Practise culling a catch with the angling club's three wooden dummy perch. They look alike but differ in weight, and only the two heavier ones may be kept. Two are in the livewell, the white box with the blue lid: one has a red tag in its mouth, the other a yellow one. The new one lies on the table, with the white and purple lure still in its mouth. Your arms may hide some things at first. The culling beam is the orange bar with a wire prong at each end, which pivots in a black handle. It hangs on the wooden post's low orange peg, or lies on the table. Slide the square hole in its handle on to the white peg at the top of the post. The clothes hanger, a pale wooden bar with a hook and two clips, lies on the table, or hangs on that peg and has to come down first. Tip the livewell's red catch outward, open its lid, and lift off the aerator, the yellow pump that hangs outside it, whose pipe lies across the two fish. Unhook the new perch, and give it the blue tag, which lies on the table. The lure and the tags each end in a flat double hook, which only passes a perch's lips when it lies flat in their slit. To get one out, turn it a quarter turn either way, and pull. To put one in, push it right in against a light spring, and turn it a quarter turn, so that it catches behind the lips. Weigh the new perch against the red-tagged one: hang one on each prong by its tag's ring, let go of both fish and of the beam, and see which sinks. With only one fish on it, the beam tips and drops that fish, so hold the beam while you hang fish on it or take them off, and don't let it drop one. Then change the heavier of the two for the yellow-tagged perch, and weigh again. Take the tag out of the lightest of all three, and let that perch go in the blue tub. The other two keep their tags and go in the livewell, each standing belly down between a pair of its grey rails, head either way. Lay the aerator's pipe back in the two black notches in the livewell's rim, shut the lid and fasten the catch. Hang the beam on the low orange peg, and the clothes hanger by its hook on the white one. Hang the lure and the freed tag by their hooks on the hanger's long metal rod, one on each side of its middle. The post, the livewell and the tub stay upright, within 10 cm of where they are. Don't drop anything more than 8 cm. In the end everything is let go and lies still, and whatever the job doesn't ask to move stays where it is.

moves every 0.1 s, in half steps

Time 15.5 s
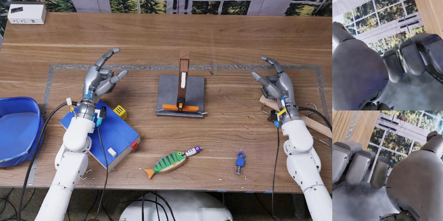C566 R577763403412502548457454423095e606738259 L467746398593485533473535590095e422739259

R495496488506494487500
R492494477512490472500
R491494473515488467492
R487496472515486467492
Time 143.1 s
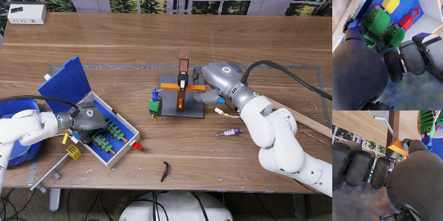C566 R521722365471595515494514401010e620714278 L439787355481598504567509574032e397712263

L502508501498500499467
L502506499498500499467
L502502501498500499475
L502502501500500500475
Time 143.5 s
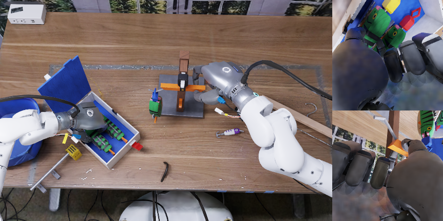C566 R521722365471595515494514401010e620714278 L439788355481598504567510573028e397712264

L502502499500500500475
L502502499
hold
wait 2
L501470498
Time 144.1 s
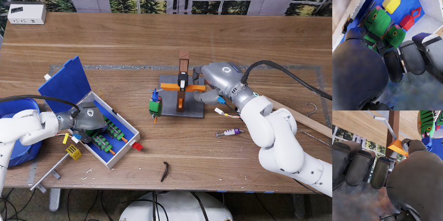C566 R521722365471595515494514401010e620714278 L439787354482598503567510573028e397712263

L501440498
L499418504
L502414509
L533420492515508500490
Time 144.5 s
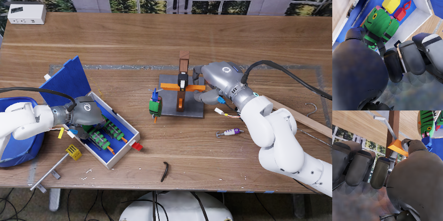C566 R521722365471595515494514401010e620714278 L440774354481598504568510573028e394707261

L565428476523516500490
L579448461523520500490
L570460465520516501490
L560464469520516501490
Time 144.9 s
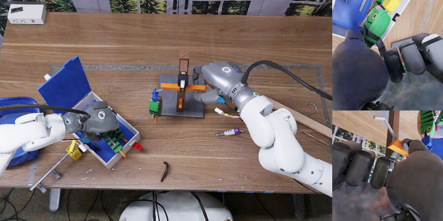C566 R521722365471595515494514401010e620714278 L453764347482596521576500566028e391704253

L541472480513512499490e504518478
L540472482512510501490e507526481
L551466481518510501490
L566460472521514499490
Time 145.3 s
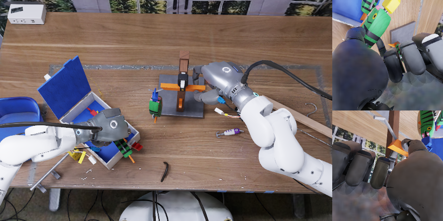C566 R521722365471595515494514401010e620714278 L462759342483593532581495559028e391707249

L545472481513510499490
L543472481513510499490
L551468479516512500490
L564464470519516499490
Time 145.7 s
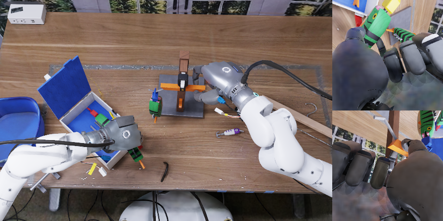C566 R521722365471595515494514401010e620714278 L472754338485590542585490551028e392709246

L543472481513510499490
L542474482515508500490
L553470481518510501490
L569464469520514501490
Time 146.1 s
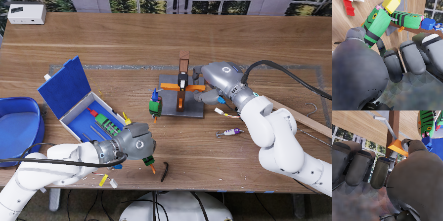C566 R521722365471595515494514401010e620714278 L482749333488584553589486544028e393712244

L545474479514510502490
L547480480515508504490
L557478482521506506490
L572472472524510504490
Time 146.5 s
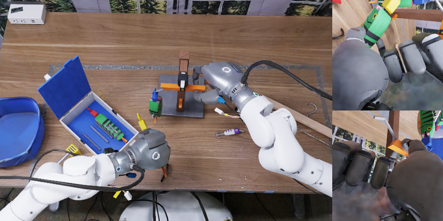C566 R521722365471595515494514401010e620714278 L491745330487576564592484537027e395715245

L573476474526508509490
L574478479528504512490
L566482479521504508490
L568486479522502510490
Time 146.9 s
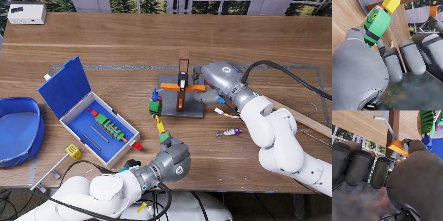C566 R521722365471595515494514401010e620714278 L503742327482562576593486534027e400722250

L571488484529500514490
L562490478519504507490
L560494477518502509490e571558520
L560492492529494516490
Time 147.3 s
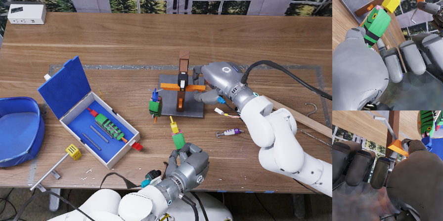C566 R521722365471595515494514401010e620714278 L513740326473545585593490534027e414734255

L584496481531498517490
L586502480531500517490
L582508489530502519490
L582512497530504519490
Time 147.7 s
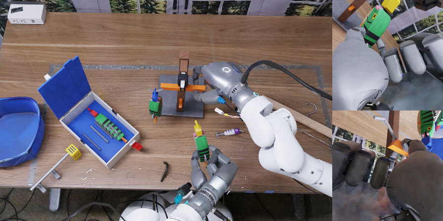C566 R521722365471595515494514401010e620714278 L528739325467520592593493535027e432743259

L574516518530508519490
L568520533527514516490
L543514531520510512490
L528514543514512508490
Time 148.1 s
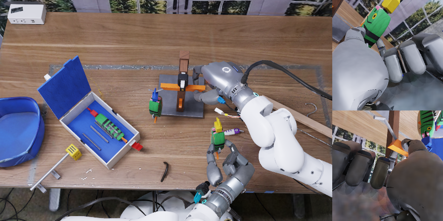C566 R521722365471595515494514401010e620714278 L539742331473501596596496527027e435741268

L526518557513518506490
L517520573516518509490
L513520574512520508490
L510520571509520505490
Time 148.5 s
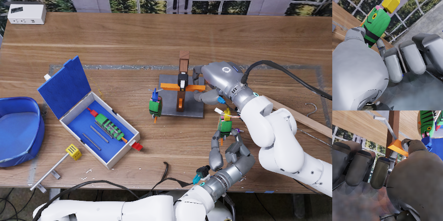C566 R521722365471595515494514401010e620714278 L544746343488493599599498512027e429734276

L502516567507518504490
L502514554505514504490
L492508543506510502490
L486504536504508501490
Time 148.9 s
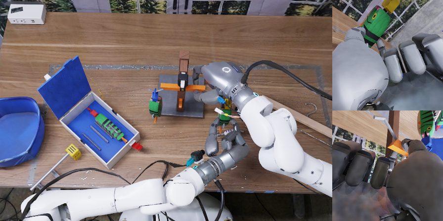C566 R521722365471595515494514401010e620714278 L544749352498490599600499502027e423729280

L484504529504506501490
L487498523
L488498520504504501490
L491498518
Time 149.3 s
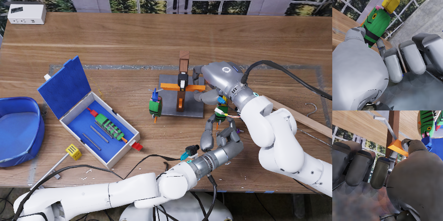C566 R521722365471595515494514401010e620714278 L541750356502489599600500498027e420726280

L488498522502504501490
L491496518
L490496520502502501490
L496494514
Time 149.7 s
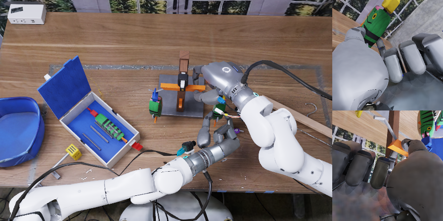C566 R521722365471595515494514401010e620714278 L540751358504488599600500496027e418725281

L495494509
L498494506
L499494504
L501494504
L501494504
L499494504
L499494504
L501494504
L501494504
L501494504
L501494504
L501494504
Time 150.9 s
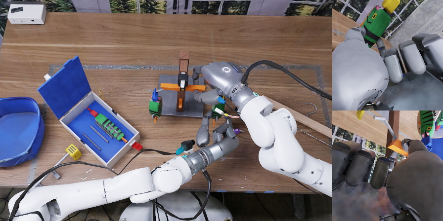C566 R521722365471595515494514401010e620714278 L540751359504488599600501496027e418725281

L501494502
hold
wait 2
L492502500502496499490
L482506499505490497490
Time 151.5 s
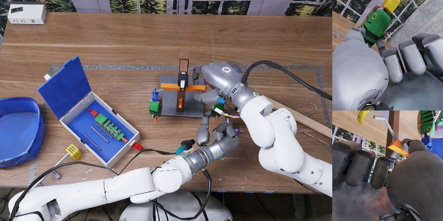C566 R521722365471595515494514401010e620714278 L539750359502486599600499498027e418725281

L480510497502492499490
L483512495
L484504500
L486502498
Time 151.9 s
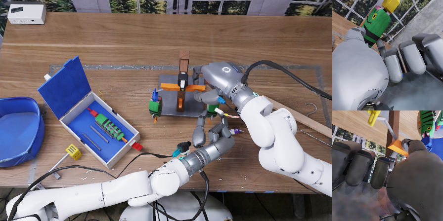C566 R521722365471595515494514401010e620714278 L535751359499486599600499501027e417725279

L488504499
L486508498
L486510498
L485512500
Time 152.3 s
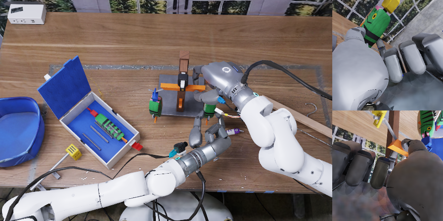C566 R521722365471595515494514401010e620714278 L533752359499486599600499500027e415724278

L487512501
L487514501
L490514499
L492514498
